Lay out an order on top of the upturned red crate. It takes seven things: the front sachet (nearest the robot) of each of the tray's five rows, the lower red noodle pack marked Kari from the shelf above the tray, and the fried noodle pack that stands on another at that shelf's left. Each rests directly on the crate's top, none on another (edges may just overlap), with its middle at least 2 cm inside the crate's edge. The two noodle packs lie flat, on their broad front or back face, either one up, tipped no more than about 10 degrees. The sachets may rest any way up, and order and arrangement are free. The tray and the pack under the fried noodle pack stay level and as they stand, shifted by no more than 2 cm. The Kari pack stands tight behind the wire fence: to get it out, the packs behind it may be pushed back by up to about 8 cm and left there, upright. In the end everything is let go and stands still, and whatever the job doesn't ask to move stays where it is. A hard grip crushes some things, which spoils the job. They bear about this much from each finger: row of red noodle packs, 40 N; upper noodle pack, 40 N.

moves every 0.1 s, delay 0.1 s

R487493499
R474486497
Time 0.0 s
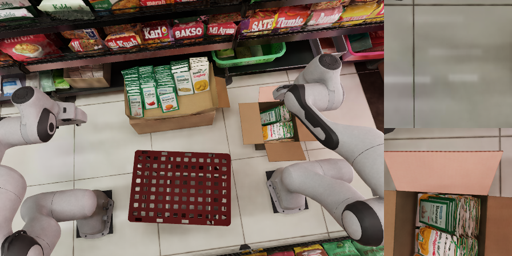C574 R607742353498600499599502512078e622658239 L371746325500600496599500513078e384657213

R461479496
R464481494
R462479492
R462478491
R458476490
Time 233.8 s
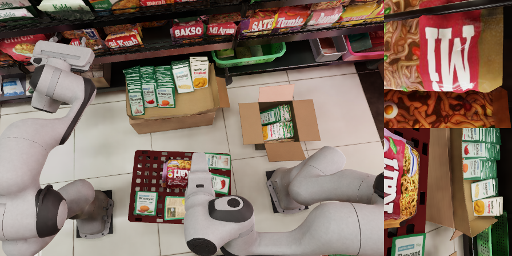C574 R508706277499570571497429570072e628658241 L391691394518500598402499518077e397652242

R540485519498495504505 L508500494500503500500
R541486519497495503505 L508500491500504500500e510503490
R545486523496495503500 L509500488500505500500e511503487
R537488518497495503500 L508500488500505500500
R538488518497495504500 L507500485500505501500
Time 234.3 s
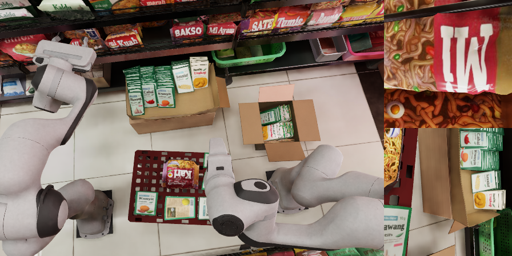C574 R520702286496575566495434575076e642662239 L393691394520500598402501520077e397652242

R540488518497495504500 L507500482500505502500
R544487521496494504500 L508501479500506502500
R537488516497495504500 L508501479500505502500
R538488517497495504500 L509501477500505502500
R540488517496494504500 L510501477500505502500
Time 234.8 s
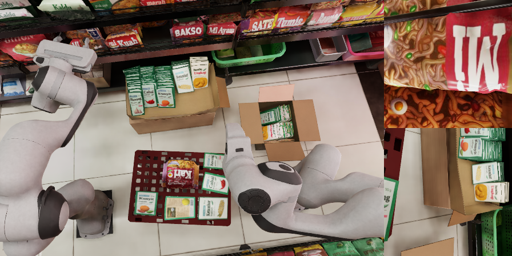C574 R532700294493580560493439579076e653667240 L395690393524500597403501524077e398653241

R543488520495494503500 L512501476500506502500
R537489515496495503500 L510501477500506502500
R527492507498496503500 L511501476500507502500
R517495499500497503500 L513501474500508501500
R511496495 L515501473500509501500e511506472
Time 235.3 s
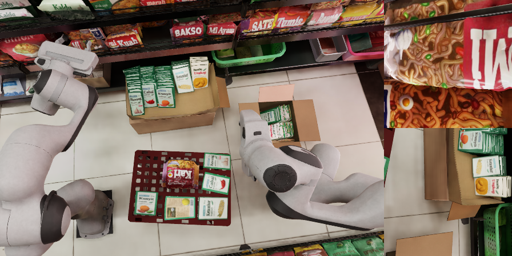C574 R542697302489583555491444583076e662672241 L397690391528500596404501528077e399653238

R508496495 L517501472500509501500e511507471
R507496496 L517501471500509502500
R507495496 L518502471499509502500
R507495497 L514502474499507502500
R506496497 L509502478499505501500
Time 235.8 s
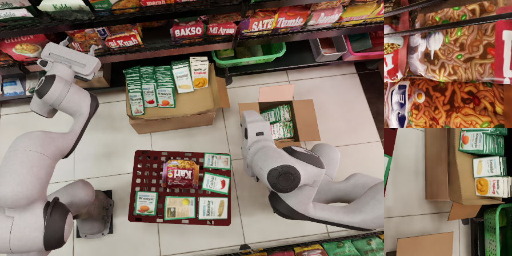C574 R543697301488583555490444582076e664674240 L402690387536499593407501536077e401654234

R504498498 L505502481500504501500
R502500499 L503502483500503501500
L501501475500503501500
R498501501 L500499467499503501500
R497501501 L500499468
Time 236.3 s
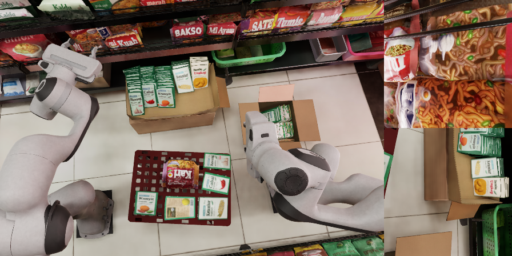C574 R545696300486582556490443582076e666676239 L403690385538499592408501538077e401654232

R497500501 L498496468500499501500
R497500501 L497495470500497501500
R497500501 L496495472500495501500
R497500501 L496496475500495501500
R497500501 L496496478500493500500
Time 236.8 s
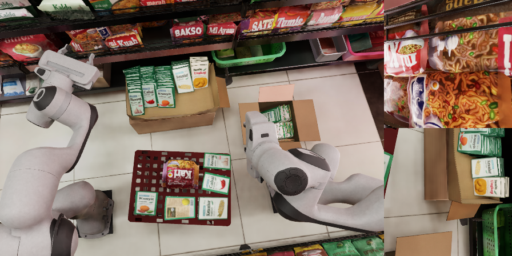C574 R545696300486582556490443582076e666676239 L402689378536500593407500536077e404657224

R497500501 L496496481500492500500
R497500501 L496496482500492500500
R498499501 L497497483500492500500
R498498500 L496497483500491500500
R498497500 L497498485500493501500
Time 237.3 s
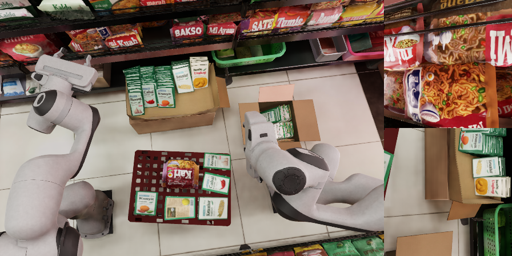C574 R545697300487582555490444582076e666676239 L400686374528500596404500528077e406659219

R499497500 L498500488500495501500
L499501491500497501500
L498502492
L499503493e509506493
L499503493e509506493
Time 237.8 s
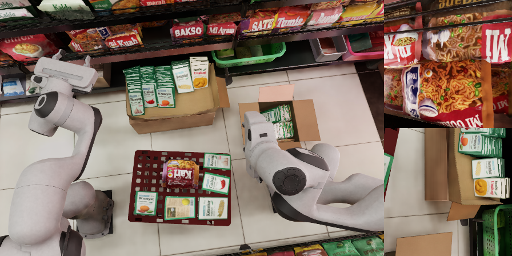C574 R544696300487582555490443582076e665675239 L400685372525500597403501525077e408660217

L499502493
L498500494
L498499496
L499499498
hold
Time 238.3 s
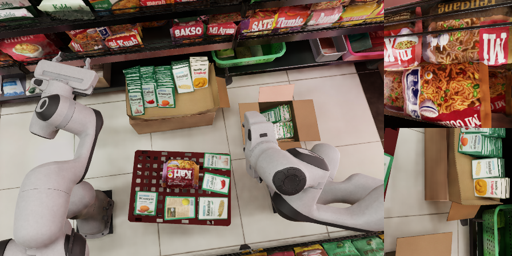C574 R544696300487582555490443582076e665675239 L400686370523500597403500523077e410662215

hold
L500500502
L500500502
L500500502
L500500502
L500500502
L500500502
L500500502
L500500502
L500500502
L500500502
L500500502
L500500502
L500500502
L500500502
L496502512500506500500
L493503522500513500500
